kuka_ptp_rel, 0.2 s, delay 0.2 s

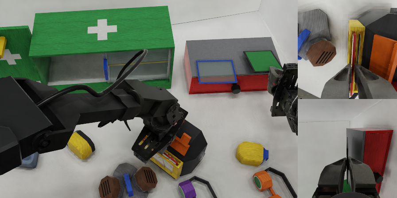R joints -4 21 60 -1 -65 90, 417 -314 139, 96 -3 -29, -29 1 -96, 3. L joints -50 15 25 0 49 -99, 223 7 109, 0 0 -100, 71 -70 0, 3. Camera -104 59 826, 55 -4 -83, -7 -100 0

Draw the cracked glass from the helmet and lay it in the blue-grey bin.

R: GRIP(0.0)
L: PTP_REL {A1 -0.09, A2 -2.16, A3 -1.03, A4 0.09, A5 3.23, A6 -0.15}
L: GRIP(0.0)
